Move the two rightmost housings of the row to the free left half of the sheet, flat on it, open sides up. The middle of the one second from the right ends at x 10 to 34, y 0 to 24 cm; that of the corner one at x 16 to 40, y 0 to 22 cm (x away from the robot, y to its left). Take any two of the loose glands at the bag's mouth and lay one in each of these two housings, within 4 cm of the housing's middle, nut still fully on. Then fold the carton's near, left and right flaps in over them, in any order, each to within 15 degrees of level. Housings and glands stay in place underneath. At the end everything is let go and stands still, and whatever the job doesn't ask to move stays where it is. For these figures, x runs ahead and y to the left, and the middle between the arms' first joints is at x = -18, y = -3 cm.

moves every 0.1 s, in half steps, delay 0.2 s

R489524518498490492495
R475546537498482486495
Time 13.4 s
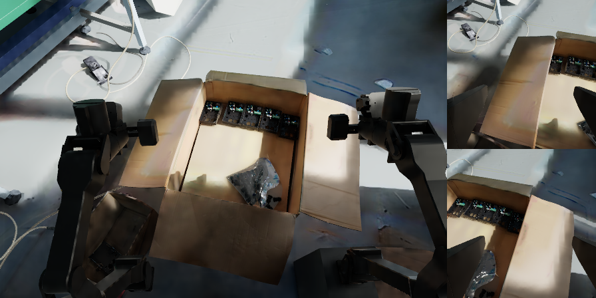C561 R587651357497563577600500504086 L432646347498562579600496506087

R462574557495472478490
R452588567493464472494
R446596574493460468487
R446596574493460468500
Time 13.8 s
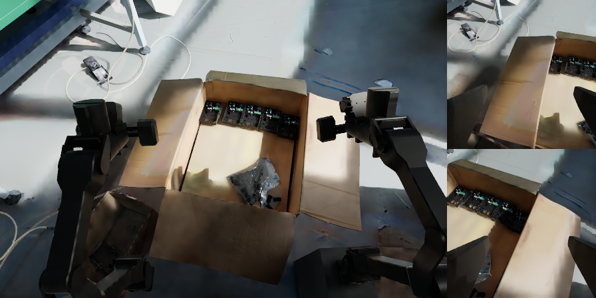C561 R582661365493566575598490518072 L432646347498562579600496506087

R448596576493460468486
R448596576495458468500
R448596574495458468487
R446596574493458466500
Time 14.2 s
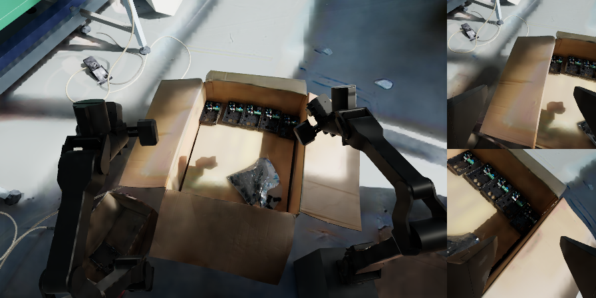C561 R571681380487573567584472546056 L432646347498562579600496506087

R446594576493460468486
R448594578495460468500
R454598573495464470488
R456602569495466474500
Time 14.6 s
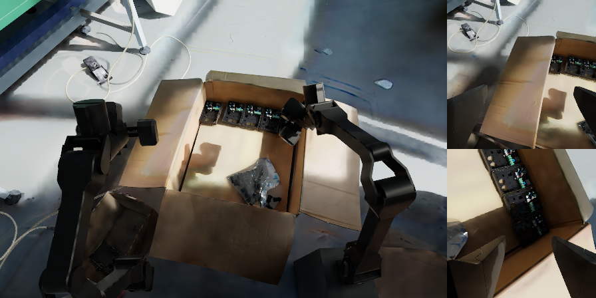C561 R560701394484579559559460570040 L432646347498562579600496506087

R464608563497474480491
R470614559498478484500
R480618553498486488500
R487620548500490492500
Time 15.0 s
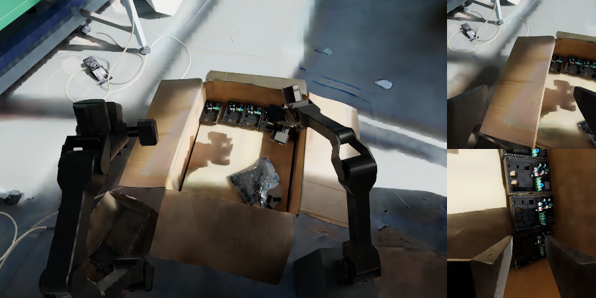C561 R553720405484584553537456582032 L432646347498562579600496506087

R493602536
R499584528
R498544514
R498512506
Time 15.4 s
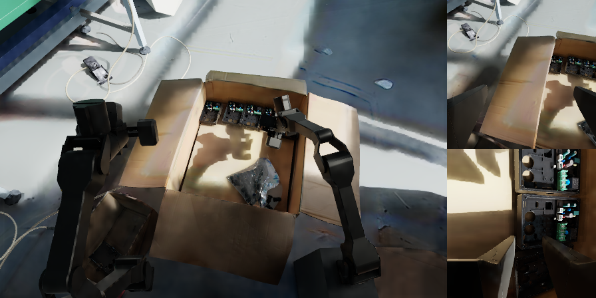C561 R550746414485585550528455585027 L432646347498562579600496506087

R498498502
hold
hold
hold
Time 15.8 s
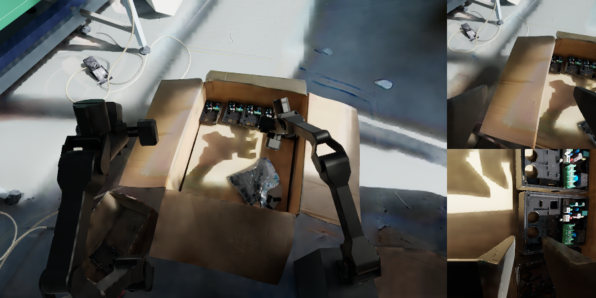C561 R551750415485585550528455585027 L432646347498562579600496506087

R494516514504502498500
R491534526510504496500
R493542526508504498500
R497542518
R496534514
R498530512
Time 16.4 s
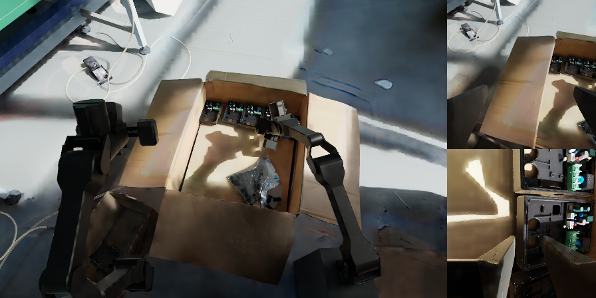C561 R549756419488583554528450582027 L432646347498562579600496506087

R498518506502500500473
R500504504502500500473
R500500500500500500485
hold
